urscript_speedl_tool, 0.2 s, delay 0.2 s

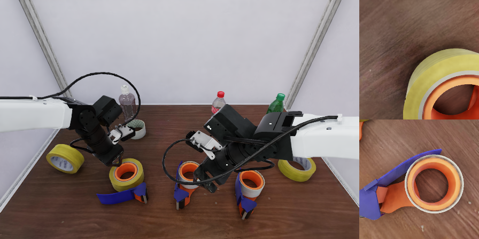R 75 447 316, -39 87 30, 61 0 79, 92. L -215 502 392, 14 98 17, 79 -1 -61, 34. Camera 575, 0 63 77, 100 0 0

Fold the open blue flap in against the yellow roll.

speedl(in_tool([0.000, 0.000, 0.000, 0.00, 0.00, 0.00]), a=5) # right
rq_move(1) # right
speedl(in_tool([-0.140, 0.156, -0.037, 0.04, -0.33, -0.42]), a=5) # left
rq_move(160) # left
